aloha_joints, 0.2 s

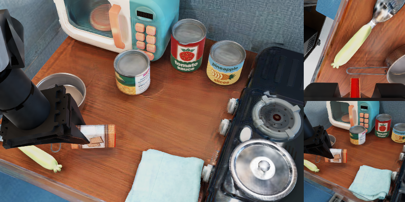R joints 34 89 56 -57 13 -83, 252 72 50, 12 -19 -97, 89 45 3, 15. Camera 7 -145 579, 54 22 -81, 37 -93 0
[0.589, 1.555, 0.986, -0.999, 0.225, -1.448, 0.20]

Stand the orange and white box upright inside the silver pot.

[0.511, 1.466, 1.049, -1.031, 0.054, -1.384, 0.00]
